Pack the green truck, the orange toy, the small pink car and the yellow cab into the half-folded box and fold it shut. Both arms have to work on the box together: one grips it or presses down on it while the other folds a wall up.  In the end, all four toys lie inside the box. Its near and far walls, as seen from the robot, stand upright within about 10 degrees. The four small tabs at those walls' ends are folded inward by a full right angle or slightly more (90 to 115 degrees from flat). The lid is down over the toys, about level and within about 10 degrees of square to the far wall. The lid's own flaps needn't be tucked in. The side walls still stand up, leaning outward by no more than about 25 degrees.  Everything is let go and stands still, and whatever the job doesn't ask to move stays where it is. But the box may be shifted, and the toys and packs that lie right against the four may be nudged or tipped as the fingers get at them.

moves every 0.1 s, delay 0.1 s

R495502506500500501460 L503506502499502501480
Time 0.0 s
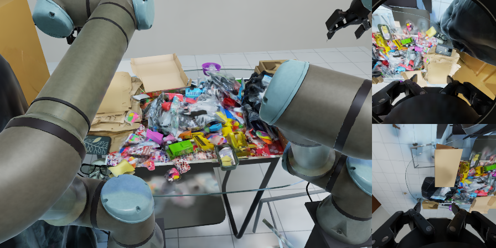C537 R623588478497587549401502490088 L438591456493587548401499487087

R490503512499499502460 L506512504499504501480
R480507524498498504460 L512523507497508502480
R474508531497497506471 L516529509497510503495
R464511543497497508488 L522539512495513504500
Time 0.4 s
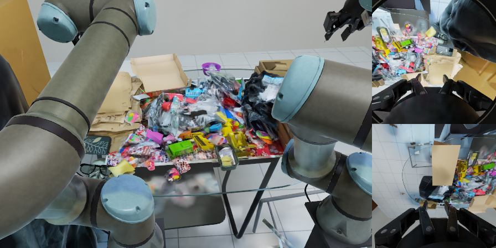C537 R618590484493588547401499488049 L441596458494588547400497493067

R460512549496496509493 L524544514495515505500
R454516554496496509500 L527550515494517506500
R453517553495496509500 L529552515494519506500
R450521550496496509480 L531554515494519506500
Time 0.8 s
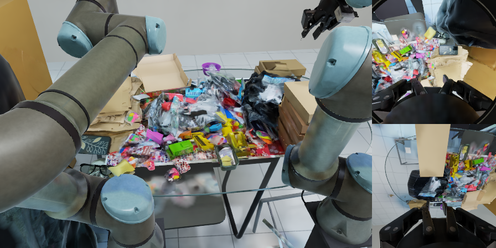C537 R603595501482589542402487484040 L449612463497591542401491512067

R450523548496496509480 L531554514493520506500
R449528544497496508481 L534553511493521506500
R448530543497497507500 L535553509492522507500
R447533538497498506500 L539551503493521506480
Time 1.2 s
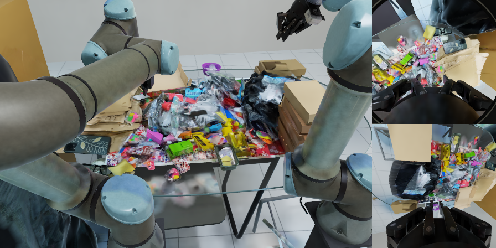C537 R583606520469588536405475480020 L462634468500594533410485541067

R447535536497498506500 L541549499493520507480
R447536534497497506500 L544545491493520506481
R447537535498497506500 L546542488493521507500
R446537535498498505500 L545540484493522507500
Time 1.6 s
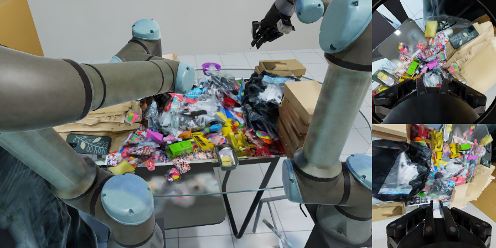C537 R566617531463587532408468478020 L476649467499597526423483561047

R446537534498498505500 L545540483493523507500
R447536533497497505500 L538540483493522507500
R448536533497497506500 L533540485493520506500
R455531529498498505500 L521538489495515505500
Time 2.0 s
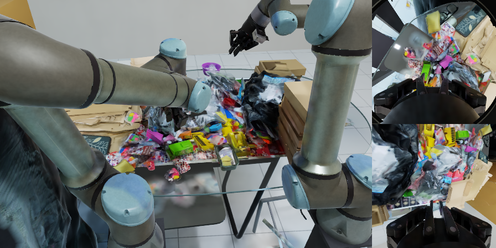C537 R547631543456585528411462477020 L491664461497598518444483581047

R462527525498499504500 L513536492496512503500
R474518517499499503500 L505529495497508502500
R480513513 L502522497497506502500
R490506506 L500511499499503501500
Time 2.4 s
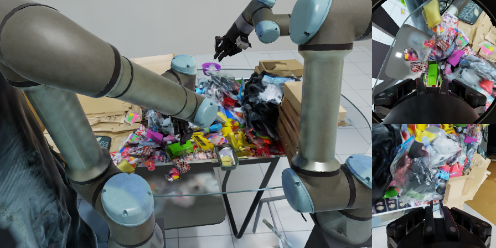C537 R534640552451584525413457476020 L496676458495599513457486589047

R495502503 L500505499
hold
hold
hold
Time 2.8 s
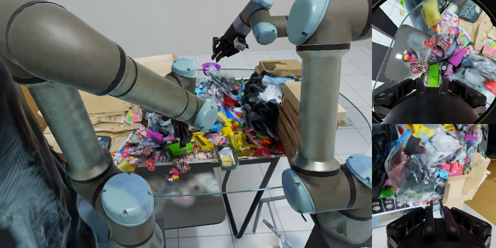C537 R532641553451583525413456476020 L496678458494599513459486590047

hold
L500507503
L500515505
L499522505
L499522504
L499517502
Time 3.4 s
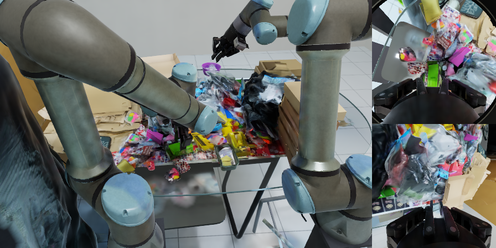C537 R532641553451583525413456476020 L496684459495599513459486590047

L499513501
L499509499
L500509499
L500510500
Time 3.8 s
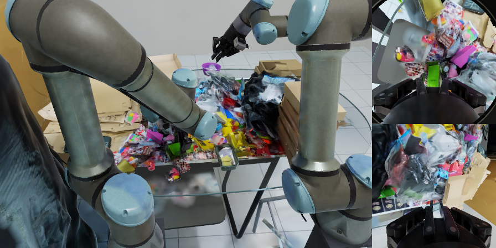C537 R532641553451583525413456476020 L495687460495599513459486590047

L500512501
L499509500499500500460
L499505500499500500460
L500501499500500500460
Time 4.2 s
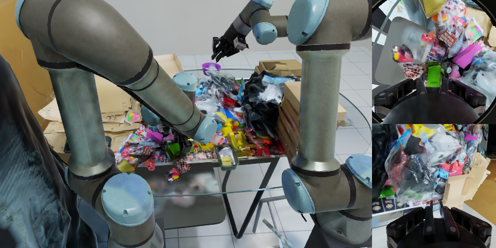C537 R532641553451583525413456476020 L495690460495599513459486590033

L500501500500500501467
L500501500500500501467
L499501500499500500467
hold
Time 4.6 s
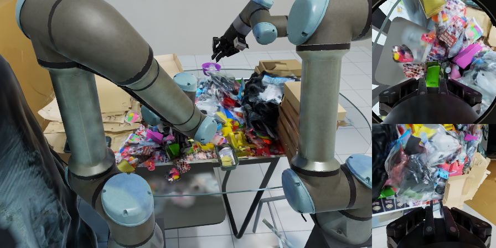C537 R532641553451583525413456476020 L495690460494599513459486590033

hold
hold
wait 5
L500493498
L500485497
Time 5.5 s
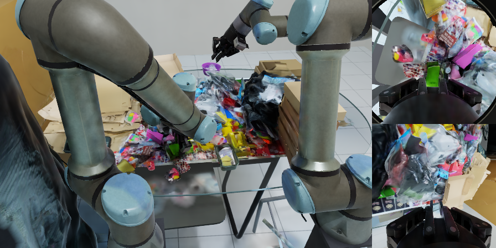C537 R532641553451583525413456476020 L495690460494599512459486590033

L501473497
L501468497
L501462499
L501460502
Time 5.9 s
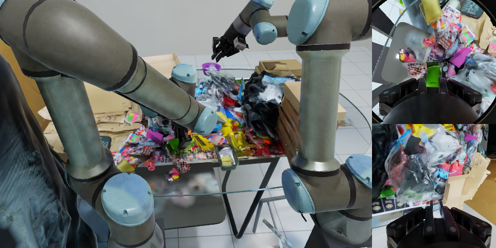C537 R532641553451583525413456476020 L495681459494599512459487590033

L500450510500501500490
L498442515499502500490
L495446533499503499490
L493457548499504499490
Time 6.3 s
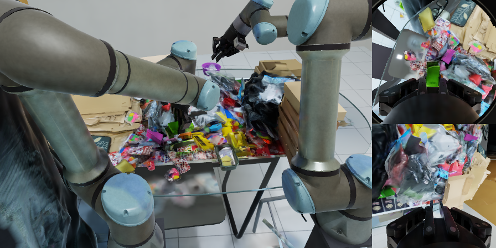C537 R532641553451583525413456476020 L495663463495599512461487591033

L490476564499503499490
L490487568498503500490
L489497571498503500490
L490497570498503500490
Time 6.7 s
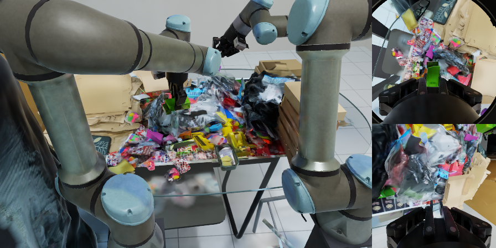C537 R532641553451583525413456476020 L492654485496599511464489593033

L489497570499503500490
L489497570499502499490
L489498571499503499490
L489498571498503499490
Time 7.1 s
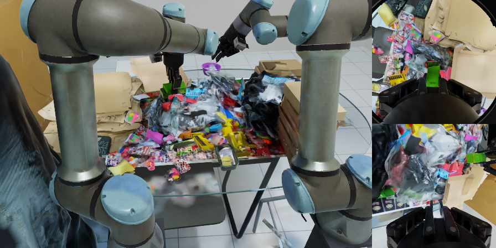C537 R532641553451583525413456476020 L487652514497599510468490594033

L490498571498503500490
L489497571498503500490
L490498569
L489498567499503499490
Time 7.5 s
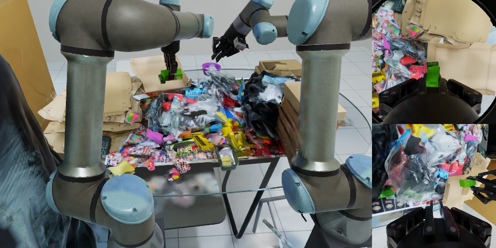C537 R532641553451583525413456476020 L483651540497600508472492596033

L492507556
L493515546499502500490
L496529525
L497535512
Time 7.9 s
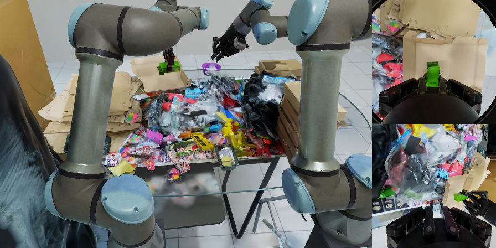C537 R532641553451583525413456476020 L481654556498600507474493596033

L499533501
L499526500
L499518500
L499516500
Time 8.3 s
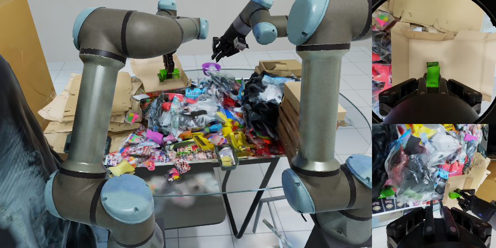C537 R532641553451583525413456476020 L481665558498600507474493596033

L499509500499500500514
L499505500499500500508
L500502500500500500508
hold
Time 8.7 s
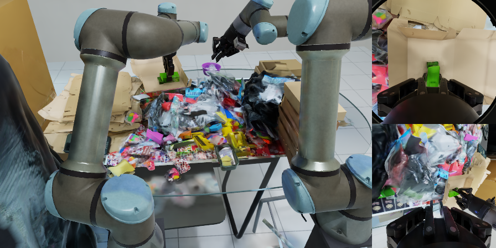C537 R532641553451583525413456476020 L481667558498600507474493596043

hold
hold
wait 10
L500493499
L500485499
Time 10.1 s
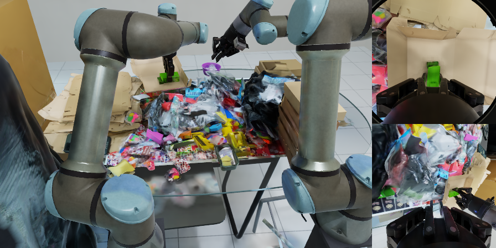C537 R532641553451583525413456476020 L481667558498600507474493596041

L500471497
L501462496
L504465479501502500500
L507473464502503500500
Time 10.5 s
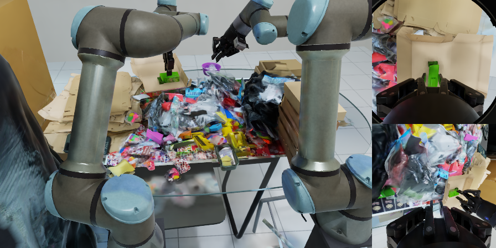C537 R532641553451583525413456476020 L481657556498600507474493596041

L511489445503504500500
L512497438504505501500
L513503432504505501500
L513502432505505501500
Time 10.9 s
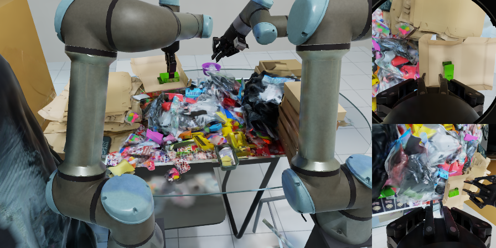C537 R532641553451583525413456476020 L485653537498599511479489597041

L513503433504505500500
L513503432504505501500
L512503433504505501500
L513503432505505501500
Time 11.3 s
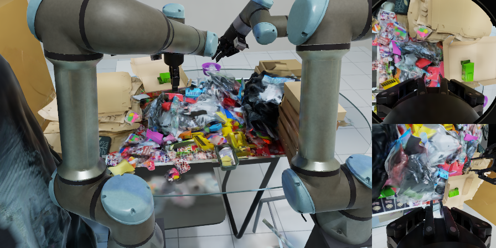C537 R532641553451583525413456476020 L490654512498599516485483598041

L513506433505506500500
L513508433505506501500
L511522441504505501500
L510534449503504501500
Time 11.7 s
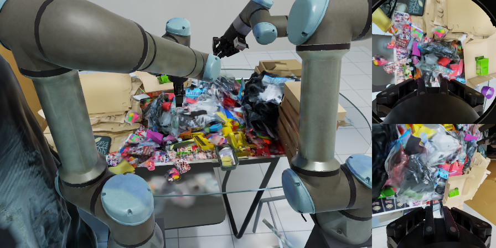C537 R532641553451583525413456476020 L494656487498597523493477597041

L507542467502503500500
L504541479
L502532491
L501524493
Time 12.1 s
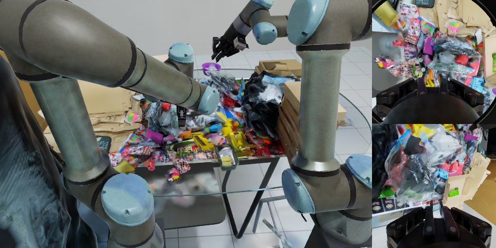C537 R532641553451583525413456476020 L497671475499597525496474597041

L501511497
L500506498
hold
hold
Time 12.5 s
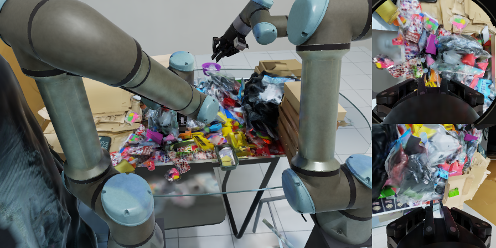C537 R532641553451583525413456476020 L497674474499597525496475597041

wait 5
L499507502501501500471
L499513505501502500471
L499520507500503500472
L499521507500503500488
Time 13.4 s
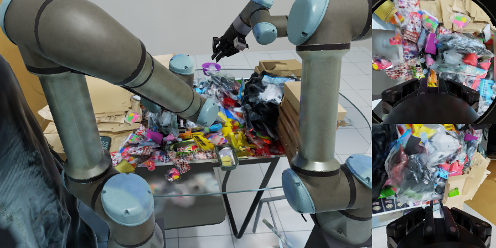C537 R532641553451583525413456476020 L497678476500596526498474596012

L499519505
L499515504500502500500
L500510503
L500510502
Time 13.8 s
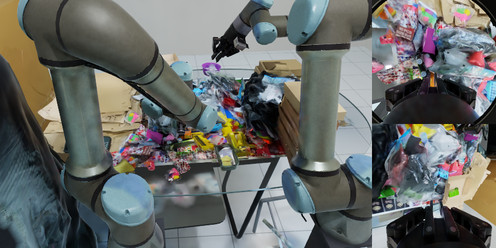C537 R532641553451583525413456476020 L497684477500597526500474597012

L500505500500500500509
L500502499500500500509
L499499497500500501518
L499499496500500501510
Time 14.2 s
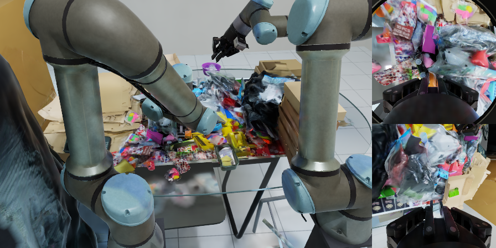C537 R532641553451583525413456476020 L497685478500596526500474596021

L499502497500500500509
L500505498
L501506498
L500506497
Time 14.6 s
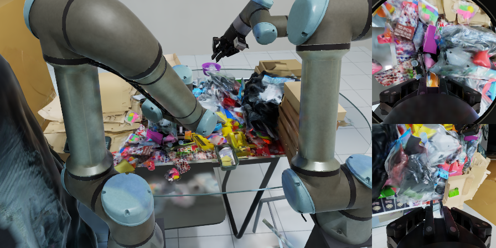C537 R532641553451583525413456476020 L497686477500596526500474596031

L500503495
L500502492
L500499491
L500496493
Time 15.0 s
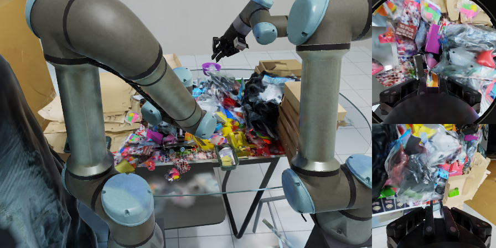C537 R532641553451583525413456476020 L497687475500596527500473596031

L499496497
L500498499
hold
hold
